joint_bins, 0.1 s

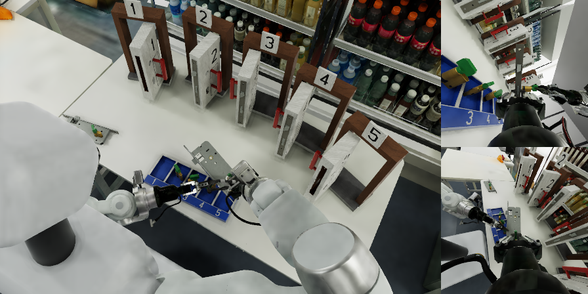R joints -93 -49 33 125 80 5 -9, 415 -131 192, 35 54 -76, 93 -31 21, 9. L joints 67 -58 17 -109 -84 -8 7, 406 -80 118, 71 -71 0, -29 -29 91, 20. Camera -13 -343 1179, 44 25 -86, 50 -87 0

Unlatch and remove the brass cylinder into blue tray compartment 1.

128 128 128 128 128 128 128 0 128 128 128 128 128 128 128 0
